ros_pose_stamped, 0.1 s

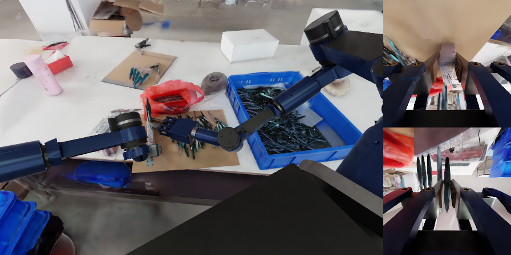R 534 -126 147, 80 58 -18, -59 81 -1, 11. L 476 -79 53, 56 -17 -81, 28 96 0, 24. Base. Head -27 48. Camera 16 -29 683, 59 -31 -74, -46 -89 0
right_pose: {position: {x: 0.5344, y: -0.1262, z: 0.1470}, orientation: {x: -0.240, y: 0.730, z: 0.194, w: 0.610}}
right_gripper: {position: 0.0110}
left_pose: {position: {x: 0.4758, y: -0.0791, z: 0.0526}, orientation: {x: 0.136, y: 0.942, z: -0.045, w: 0.302}}
left_gripper: {position: 0.0244}
base: {forward: 0.0000, left: 0.0000, turn_left: 0.000}
head: {pan: -0.472, tilt: 0.837}

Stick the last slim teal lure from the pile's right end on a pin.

right_pose: {position: {x: 0.5356, y: -0.1241, z: 0.1448}, orientation: {x: -0.241, y: 0.730, z: 0.194, w: 0.609}}
right_gripper: {position: 0.0000}
left_pose: {position: {x: 0.4756, y: -0.0791, z: 0.0524}, orientation: {x: 0.136, y: 0.942, z: -0.045, w: 0.302}}
left_gripper: {position: 0.0191}
head: {pan: -0.470, tilt: 0.836}
